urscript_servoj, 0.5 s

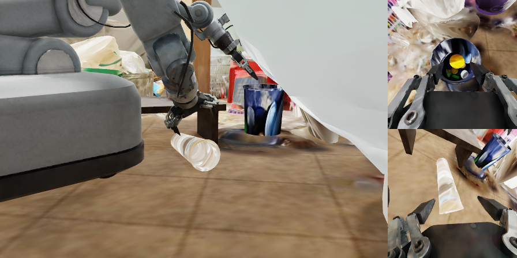R joints -126 50 30 100 -19 19 -1, 148 -290 104, 65 36 -67, 74 -51 44, 101. L joints 16 -76 42 -70 -53 38 -6, 585 -148 202, 44 -52 -73, -75 -66 1, 64. Camera -665 -1102 339, 69 70 -21, 71 -70 1
servoj([-2.1911, 0.8758, 0.5259, 1.7419, -0.3326, 0.3311, -0.0123]) # right
rq_move(1) # right
servoj([0.2767, -1.3270, 0.7291, -1.2280, -0.9191, 0.6629, -0.0960]) # left
rq_move(95) # left

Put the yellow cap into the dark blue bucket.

rq_move(0) # right
servoj([0.2058, -1.2289, 0.7970, -1.3919, -1.0648, 0.6902, -0.1916]) # left
rq_move(92) # left
